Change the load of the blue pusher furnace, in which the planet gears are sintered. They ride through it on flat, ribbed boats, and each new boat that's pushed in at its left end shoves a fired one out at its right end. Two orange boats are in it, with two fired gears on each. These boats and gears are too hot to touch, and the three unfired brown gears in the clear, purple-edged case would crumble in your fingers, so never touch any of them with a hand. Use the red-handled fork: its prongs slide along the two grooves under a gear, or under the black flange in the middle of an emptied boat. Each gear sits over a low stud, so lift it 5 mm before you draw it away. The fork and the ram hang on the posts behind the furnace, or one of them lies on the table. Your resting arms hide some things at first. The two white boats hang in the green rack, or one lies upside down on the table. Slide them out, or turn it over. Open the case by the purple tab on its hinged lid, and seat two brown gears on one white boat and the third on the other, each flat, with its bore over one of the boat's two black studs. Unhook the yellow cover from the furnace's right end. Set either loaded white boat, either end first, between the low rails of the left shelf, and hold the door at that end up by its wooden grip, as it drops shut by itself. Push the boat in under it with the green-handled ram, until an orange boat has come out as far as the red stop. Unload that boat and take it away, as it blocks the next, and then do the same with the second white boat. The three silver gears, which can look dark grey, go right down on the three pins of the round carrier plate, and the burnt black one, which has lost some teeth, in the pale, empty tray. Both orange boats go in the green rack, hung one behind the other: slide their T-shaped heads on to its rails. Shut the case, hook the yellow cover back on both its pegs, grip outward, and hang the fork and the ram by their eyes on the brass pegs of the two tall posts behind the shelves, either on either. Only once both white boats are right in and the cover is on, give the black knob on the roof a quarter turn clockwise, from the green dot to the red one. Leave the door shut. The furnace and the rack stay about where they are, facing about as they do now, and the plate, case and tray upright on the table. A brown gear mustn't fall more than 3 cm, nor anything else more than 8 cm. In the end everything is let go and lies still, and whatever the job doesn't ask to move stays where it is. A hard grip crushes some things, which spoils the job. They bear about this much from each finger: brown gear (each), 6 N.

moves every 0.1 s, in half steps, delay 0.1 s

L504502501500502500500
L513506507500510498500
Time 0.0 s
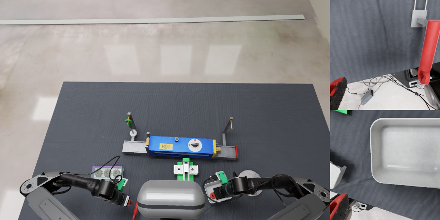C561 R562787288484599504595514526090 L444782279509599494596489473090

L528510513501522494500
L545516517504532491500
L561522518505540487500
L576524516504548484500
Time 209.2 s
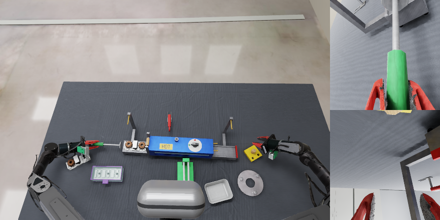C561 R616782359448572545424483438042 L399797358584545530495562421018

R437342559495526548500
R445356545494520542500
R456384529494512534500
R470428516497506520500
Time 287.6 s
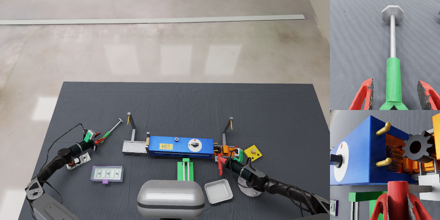C561 R567785333445555563567574494018 L400805374558549565575499434037

R499480498
R501484496
R502492484
R502496476
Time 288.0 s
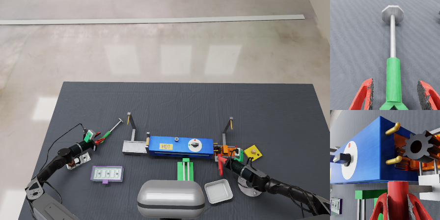C561 R566782332444554563567574496018 L400805374558549565575499434037

R502500472
R503502470
R503502470
R502500474
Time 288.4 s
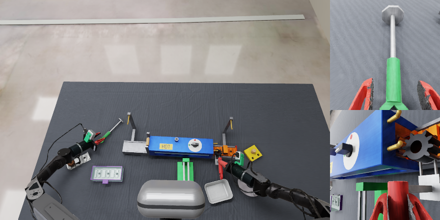C561 R566782327444554563567574496018 L400805374558549565575499434037

R502498472
R502498472
R502500472
R504500474
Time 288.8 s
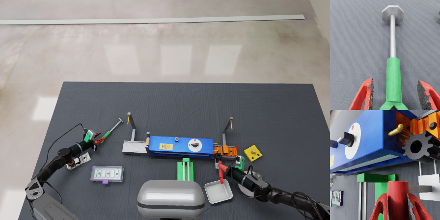C561 R565782322444554563567574496018 L400805374558549565575499434037

R503500476
R503500480
R503500480
R501500486
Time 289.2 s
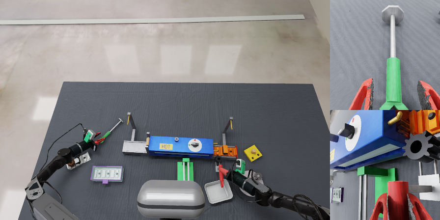C561 R565782318444554563567574496018 L400805374558549565575499434037

R502488490
R501476494
R503474497
R503472497
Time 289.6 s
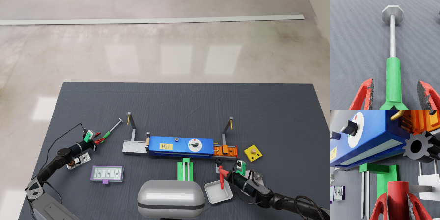C561 R565779316444554562567574495018 L400805374558549565575499434037

R503470495
R503476495
R504488499
R504496501
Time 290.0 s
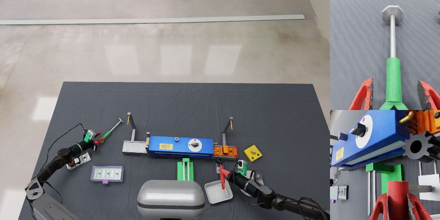C561 R565775315444554563567574495018 L400805374558549565575499434037

hold
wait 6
R497492495500492500490
R496486493500482500490
R499482494500482502490
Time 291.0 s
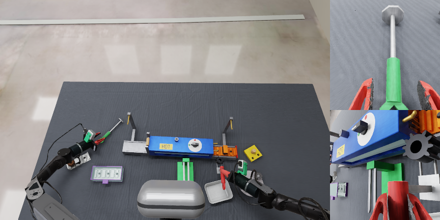C561 R564774314442555560568574499018 L400805374558549565575499434037

R505482497500484502490
R503484495500484502490
R503484497498484501490
R503486495498484501490
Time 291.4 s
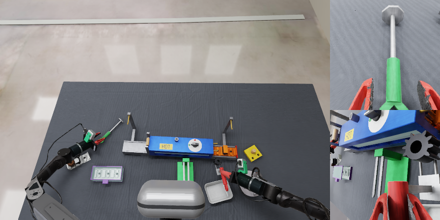C561 R564771312433555549568573511018 L400805374558549565575499434037

R503484497499484504490
R503486497499484504490
R503488497497486503490
R503492497498484501490
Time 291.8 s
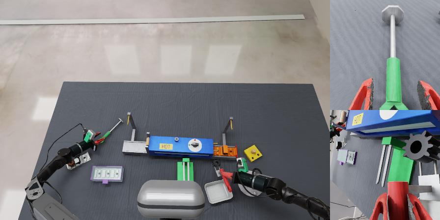C561 R564768309426555539565574520018 L400805374558549565575499434037

R501492496498482501490
R503494497497484503490
R501496496500484502490
R503498495498484501490
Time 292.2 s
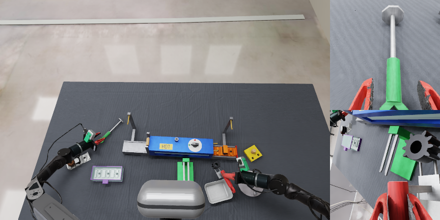C561 R565767307421554528561574529018 L400805374558549565575499434037

R501498494498482501490
R503500497498482501490
R503500495500482502490
R503502495500482502490
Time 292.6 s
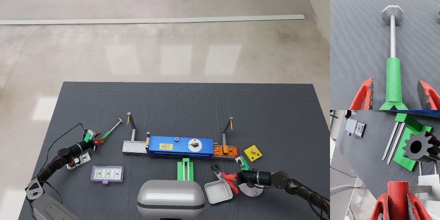C561 R565766305418554518557574536018 L400805374558549565575499434037

R503504495498482501490
R503506495498482501490
R503506495498482501490
R504508493498482501490
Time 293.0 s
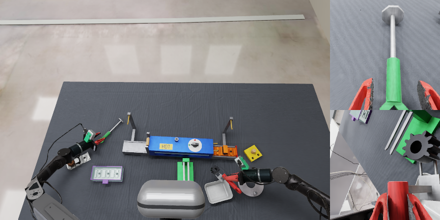C561 R567768303416554505550574544018 L400805374558549565575499434037

R504510493498480501490
R504512491498480501490
R504514493498482501490
R504514491498482501490
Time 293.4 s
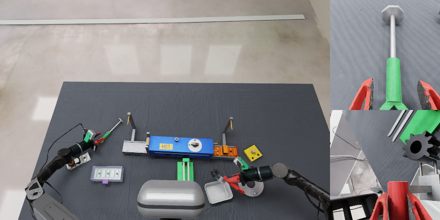C561 R568770301416554493543574552018 L400805374558549565575499434037

R505516489496482501490
R505518489496482501490
R505518489498480501490
R505520489498480501490
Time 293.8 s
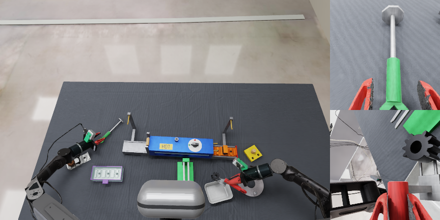C561 R570773299418554482536573558018 L400805374558549565575499434037

R505522489496480501490
R505524489496482501490
R503522488498484501490
R502516492498488501490
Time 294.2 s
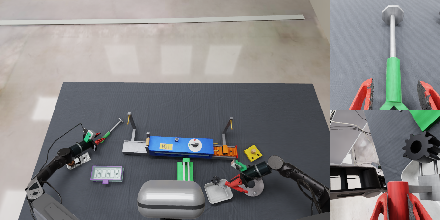C561 R572776297421554472528574562018 L400805374558549565575499434037

R502514492496490501490
R504516493498490500490
R502518490498488500490
R502512492498492501490
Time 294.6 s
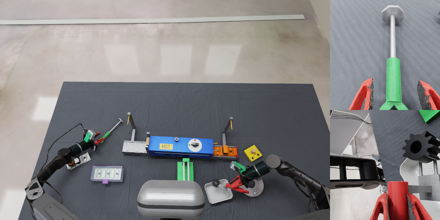C561 R573779296424555466524573564018 L400805374558549565575499434037

R499512494496492501490
R501512494496492501490
R499512494498492501490
R501512494498494501490
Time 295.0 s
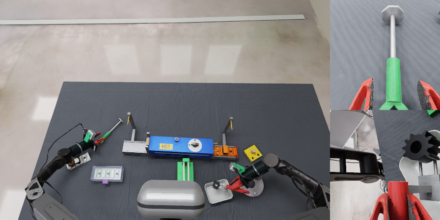C561 R574782294426554460519573565018 L400805374558549565575499434037

R501510494498494501490
R501510494
R499506496
R499506496496496499490
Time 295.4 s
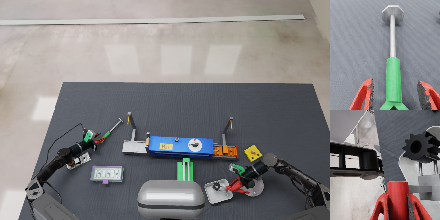C561 R574783294427554459517574566018 L400805374558549565575499434037

R499506496
R499506496498496501490
R501508496
R501508494498496501490
